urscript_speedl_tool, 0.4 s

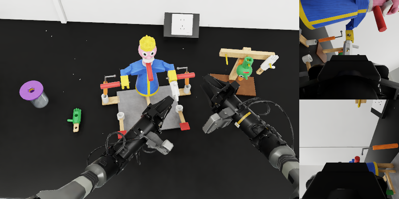R 175 630 410, -60 -7 80, -6 100 4, 31. L 61 657 351, 67 -9 73, 1 -99 -13, 49. Camera 824, 1 87 49, 100 -1 0

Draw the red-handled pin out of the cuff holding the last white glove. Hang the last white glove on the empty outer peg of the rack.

speedl(in_tool([-0.017, 0.012, 0.013, -0.04, -0.07, -0.05]), a=5) # right
rq_move(167) # right
speedl(in_tool([0.000, 0.000, 0.000, 0.00, 0.00, 0.00]), a=5) # left
rq_move(106) # left
